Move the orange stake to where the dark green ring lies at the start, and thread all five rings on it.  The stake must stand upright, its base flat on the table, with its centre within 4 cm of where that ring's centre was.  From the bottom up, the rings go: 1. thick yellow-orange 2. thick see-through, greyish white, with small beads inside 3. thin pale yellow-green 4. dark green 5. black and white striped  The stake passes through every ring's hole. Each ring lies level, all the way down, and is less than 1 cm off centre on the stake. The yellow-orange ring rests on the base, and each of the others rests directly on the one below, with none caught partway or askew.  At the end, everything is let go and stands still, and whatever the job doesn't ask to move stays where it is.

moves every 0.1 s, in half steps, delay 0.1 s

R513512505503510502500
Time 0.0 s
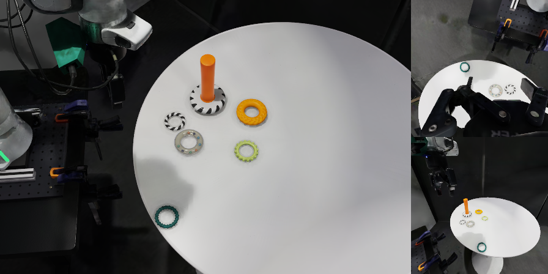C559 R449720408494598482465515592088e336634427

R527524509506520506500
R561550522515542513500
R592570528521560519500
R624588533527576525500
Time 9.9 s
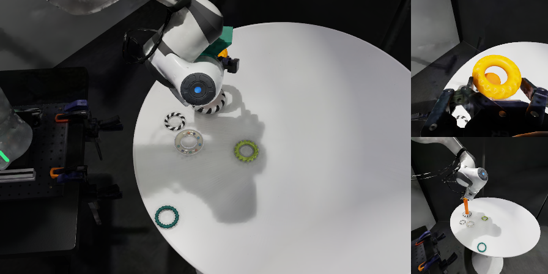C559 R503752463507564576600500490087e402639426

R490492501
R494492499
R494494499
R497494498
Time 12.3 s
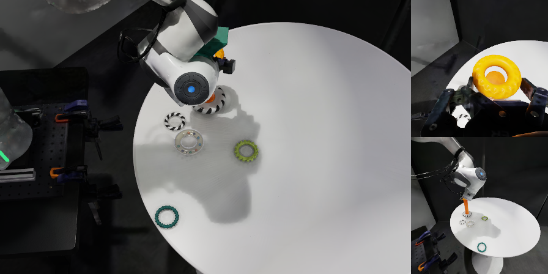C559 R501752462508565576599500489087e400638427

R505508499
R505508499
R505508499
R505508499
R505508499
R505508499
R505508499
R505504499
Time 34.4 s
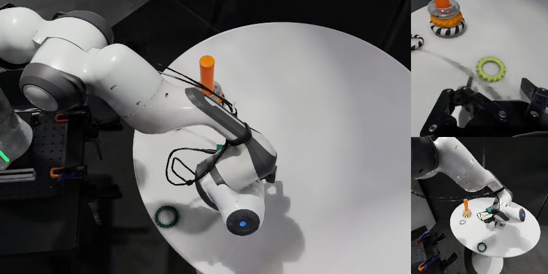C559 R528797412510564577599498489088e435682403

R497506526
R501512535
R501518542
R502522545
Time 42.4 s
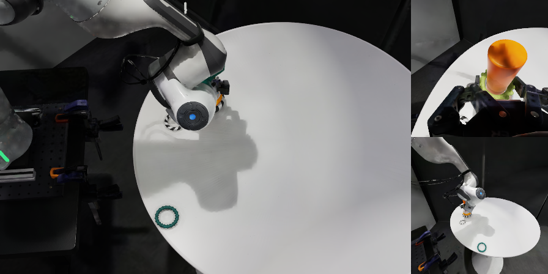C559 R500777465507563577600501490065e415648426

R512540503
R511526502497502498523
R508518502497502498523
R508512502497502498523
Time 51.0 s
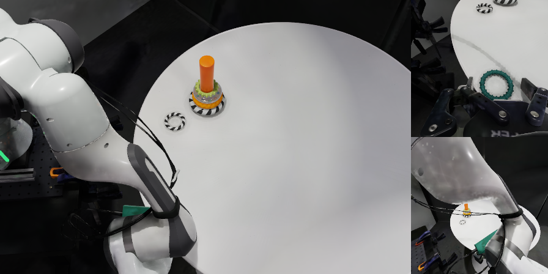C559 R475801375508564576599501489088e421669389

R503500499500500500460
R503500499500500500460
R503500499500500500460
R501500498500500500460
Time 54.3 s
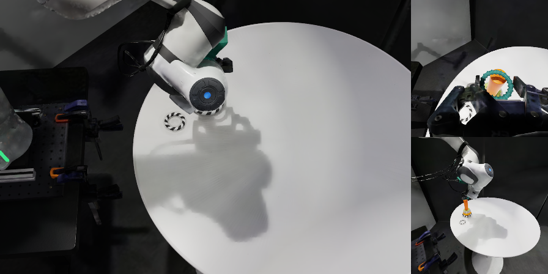C559 R498747458495564577600498507065e401639424

R522516545
R519532527
R515540513500504504490
R515534506501504505490
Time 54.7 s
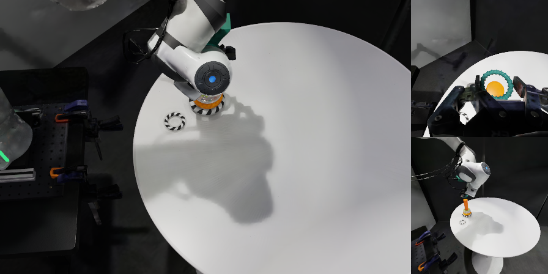C559 R499747465495565576600498508065e402639426

R511524504
R511514504
R511510504
R511508504
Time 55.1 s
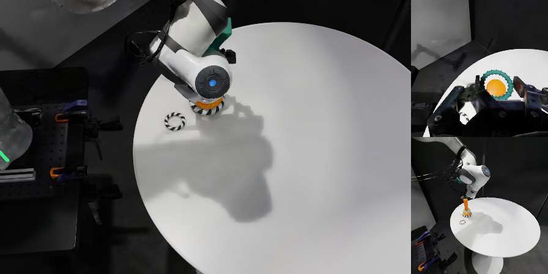C559 R500749465495564576600499507065e403640426

R511508504
R511508504
R511508504
R510506503
R508504502
R504502500
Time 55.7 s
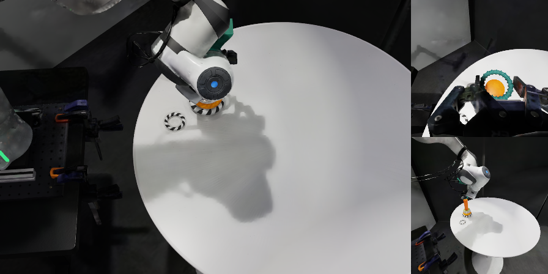C559 R500750465495564577600500507065e404641426

hold
hold
hold
hold
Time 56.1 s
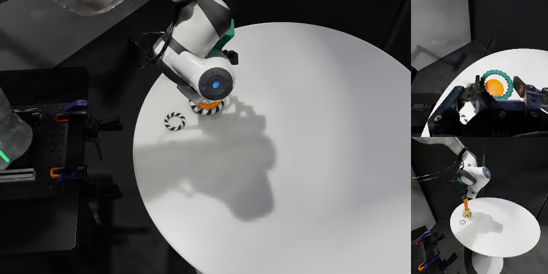C559 R501750465495564577600500507065e405641426

hold
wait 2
R497510501
R497524501
R497536501
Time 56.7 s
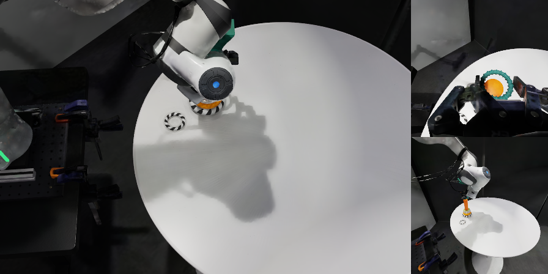C559 R501751465495564577600500507065e405641426

R498548499
R501558498
R501564498
R503582499
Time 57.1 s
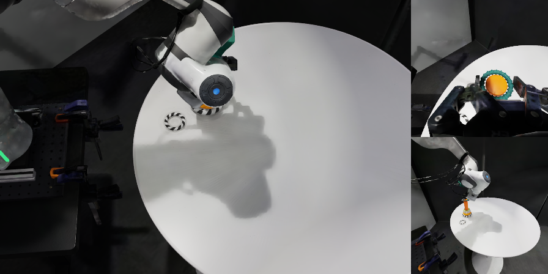C559 R501757465494564577600502506065e408643426

R503598499
R503600499499496495490
R503596502499496495490
R506576501499496495490
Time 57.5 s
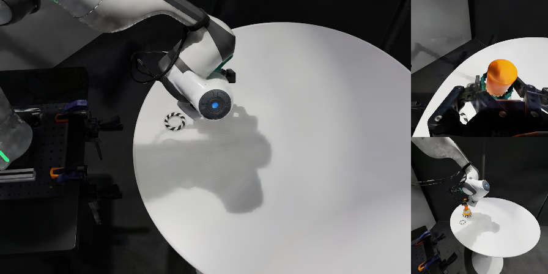C559 R500770465494564577600502506065e414648425

R508560502500498496490
R508544502501498494490
R506534501501498494490
R503522502500498493524
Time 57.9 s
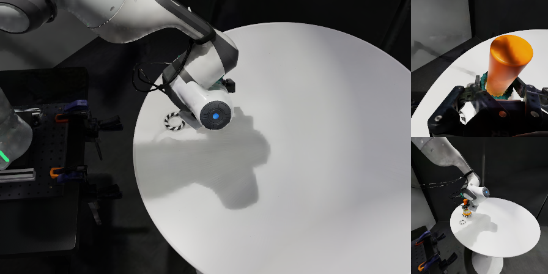C559 R500779465494564576600503506065e419652425

R503512502499498495524
R503506502499498495524
R503502502500498496516
R503502502500498496508
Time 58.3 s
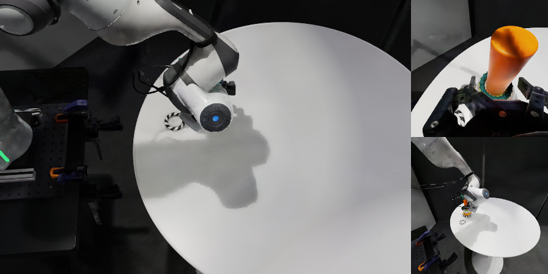C559 R500780465494564576600503506084e420653425

R501504503
R501504503
R501504503
R501504503
R501504503
R502504501
hold
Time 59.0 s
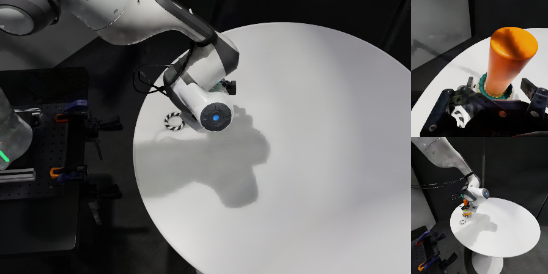C559 R501781466494564576600502506088e420653425

hold
hold
hold
hold
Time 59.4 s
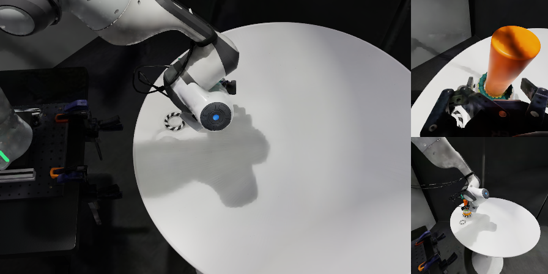C559 R501781466494564576600501507088e421653425

hold
hold
hold
hold
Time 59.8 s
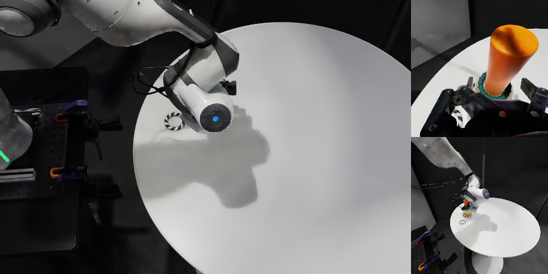C559 R501781465495564576600501507088e421653425

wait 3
R499494481
R500488463
R500478428
R496468399
R466482383
R434500381
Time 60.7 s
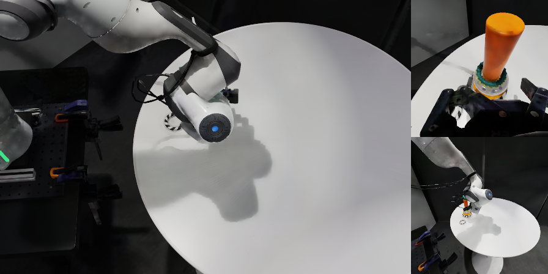C559 R502780456497564576600500505088e420653422

R401524395501494503500
R377540408501494503500
R375548433501494503500
R384550449501494503500
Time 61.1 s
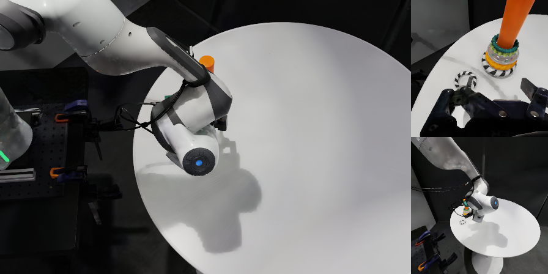C559 R493785439498564577600499504088e419653416

R411548479498494503500
R436550502498494503500
R460542516496494502500
R476534521
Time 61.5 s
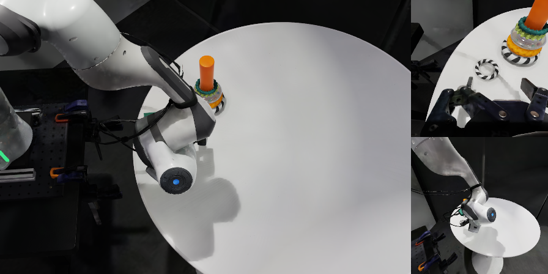C559 R481793434496564577600500506088e419654413

R487520518
R491510511
R493502505
R494498503
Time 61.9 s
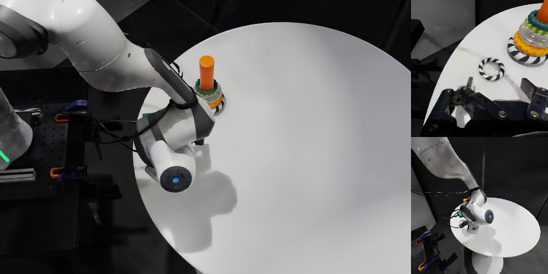C559 R479797437494564577600500507088e421656414

R495498501
R495498501
R493498500
R493498500
R493498500
R493498500
R492498502
R495498501
R495496501
R496496500
R497496498
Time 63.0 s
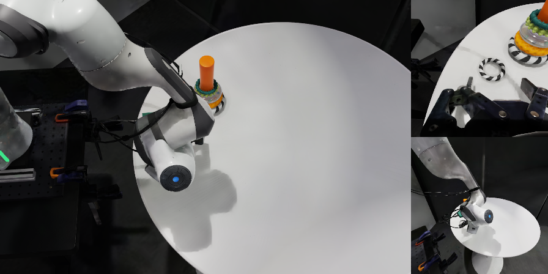C559 R479797437494564576600500507088e421656414

R497496498
R495500509
R494504522
R493510533
R492514542
R492516546
R493518544
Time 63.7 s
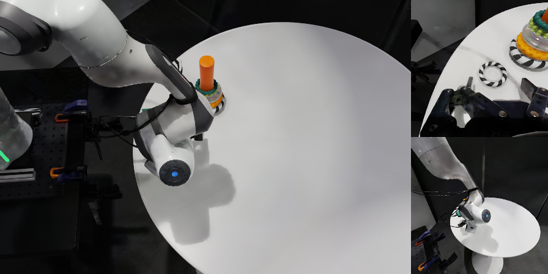C559 R478799442494564576600500507088e422656416

R494516538
R495514529
R497510517
R498506508
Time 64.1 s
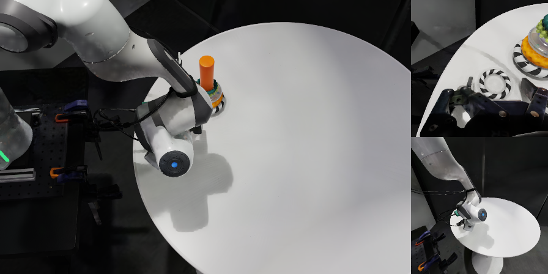C559 R478801448494565576600500507088e422656418

R499504502
hold
hold
R499502502500500500460
R499502502502500501460
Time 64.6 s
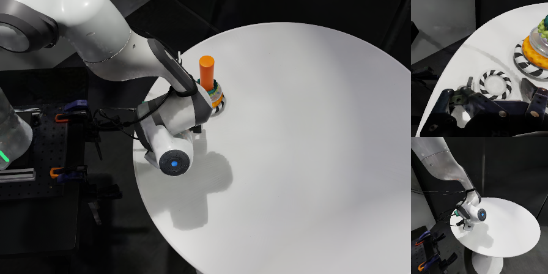C559 R478801448494565576600500507087e423656418

R499502502502500501460
R499502502502500501460
R499502502500500500460
R500500500501500498460
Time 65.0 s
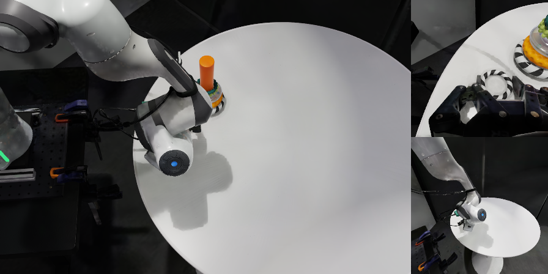C559 R478801448494565576600500507061e423656418

R500500500501500498460
R500500500500500500460
hold
hold
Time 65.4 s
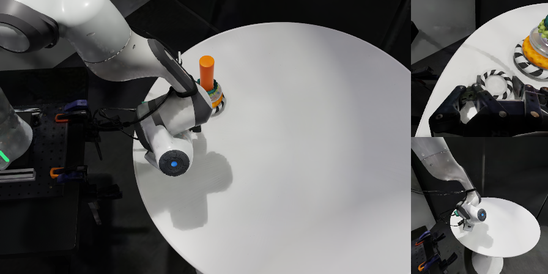C559 R478801448494565576600500507061e422656418

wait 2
R498484499
R498464499
R501428503
R502394504
R506358510
R505334515
R509318521
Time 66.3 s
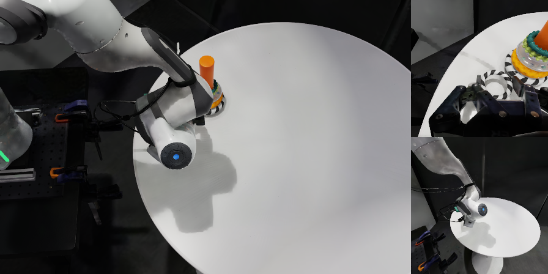C559 R481790449496564576600498507061e417651419

R508312526
R509310528
R507314527
R514326529499500506490
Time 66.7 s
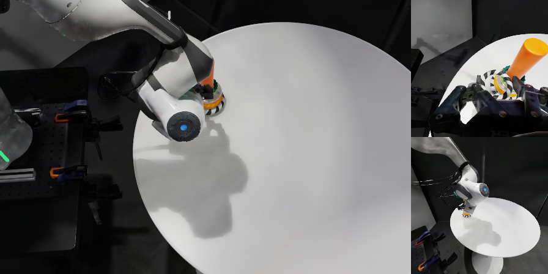C559 R487765453496564577600498507061e404641422

R522336529499500506490
R540386539499498506490
R555434548498498508490
R555486548498496508490
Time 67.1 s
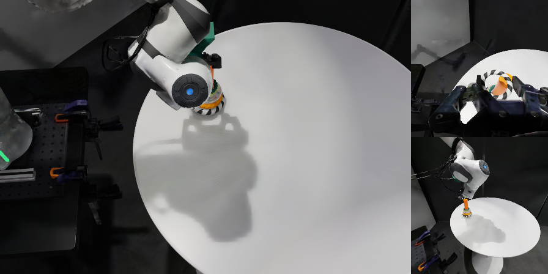C559 R492743458498564577600496505061e394636425

R553518544498496508490
R544544528498498508490
R538556518498500508490
R528550507499500506490
